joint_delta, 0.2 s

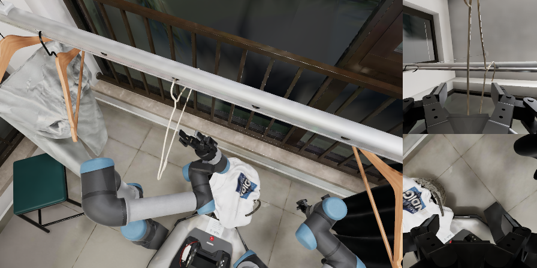R joints -204 -117 116 -90 -90 17, 331 -352 758, 1 -1 -100, -65 -76 0, 85. L joints -233 -92 116 -139 79 242, 343 195 1145, -9 45 89, 8 -88 46, 60. Camera 17 11 1942, 39 17 -91, 40 -92 0

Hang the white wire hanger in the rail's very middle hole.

L502488498516497493493
